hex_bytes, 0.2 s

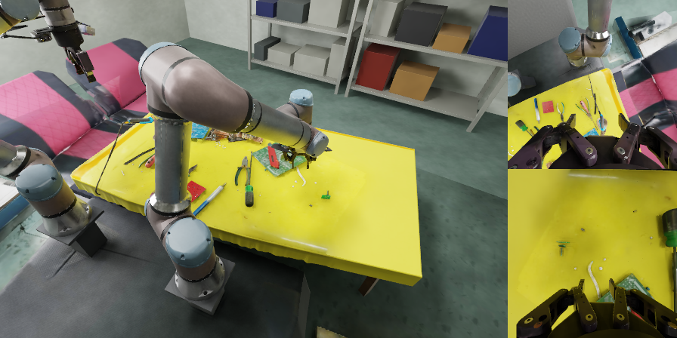R 189 743 791, 11 99 -1, -99 11 12, 54. L -577 412 883, 0 100 0, -72 0 69, 87. Camera 823, 0 69 72, 100 0 0

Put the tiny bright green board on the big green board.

9EA5E38B477680D889624800800800800800800000
